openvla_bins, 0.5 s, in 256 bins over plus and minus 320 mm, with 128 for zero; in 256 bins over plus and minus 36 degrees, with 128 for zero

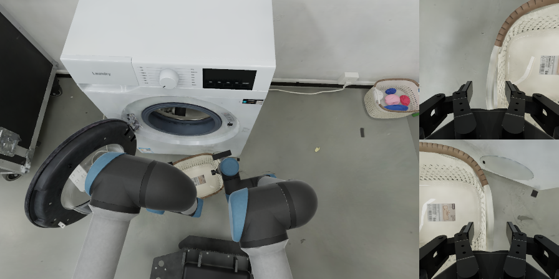R 70 162 1225, -5 18 98, 95 -28 10, 48. L -215 243 1197, -11 37 92, 95 -23 21, 48. Camera 1374, 0 -34 -94

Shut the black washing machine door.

138 128 92 122 133 140 176 129 124 87 130 142 156 145
